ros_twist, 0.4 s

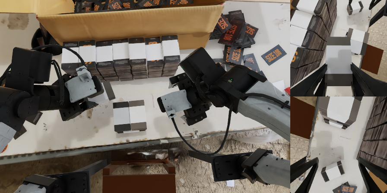R 224 -106 108, 5 34 -94, 95 27 15, 97. L 252 150 168, 16 -51 -85, -96 -29 0, 46. Camera 115 10 707, 22 -2 -97, -11 -99 0

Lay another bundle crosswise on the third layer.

right_twist: {linear: {x: 0.016, y: -0.110, z: -0.028}, angular: {x: -0.15, y: -0.11, z: 0.26}}
right_gripper: {position: 0.098}
left_twist: {linear: {x: -0.027, y: -0.086, z: 0.001}, angular: {x: -0.05, y: 0.00, z: -0.32}}
left_gripper: {position: 0.033}
